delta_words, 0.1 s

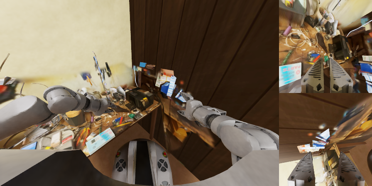R 276 316 423, 0 35 94, -1 94 -35, 119. L -193 393 445, 24 71 66, 63 -63 45, 26. Base. Camera 573, 0 50 87, 100 0 0

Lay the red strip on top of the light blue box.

L right 3 down 17 near 1 tipnear 3 cw 4 tipleft 3 open 1 B500500500
